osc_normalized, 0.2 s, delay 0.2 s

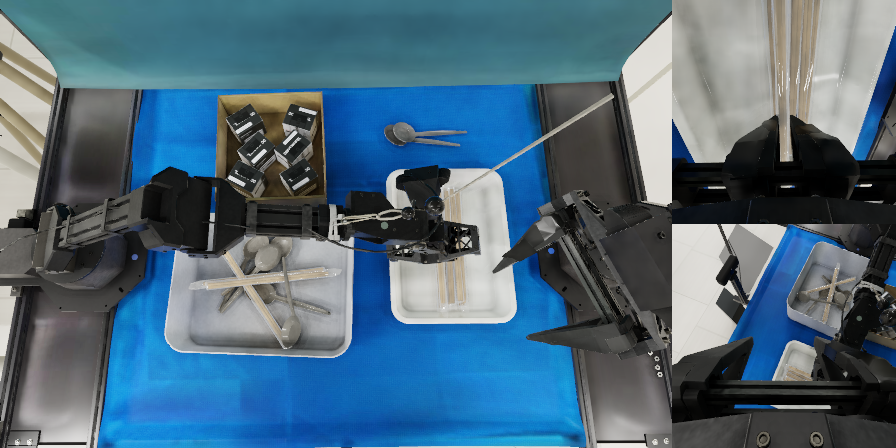R -114 -186 373, -27 68 -69, 93 38 1, 70. L 3 -180 45, 3 -38 -92, 0 -92 38, 10. Camera -157 6 832, 26 1 -96, 0 -100 -1

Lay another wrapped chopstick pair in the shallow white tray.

[0.000, 0.000, 0.000, 0.000, 0.000, 0.000, -0.98, -0.006, 0.000, -0.002, -0.005, 0.000, -0.001, 0.25]
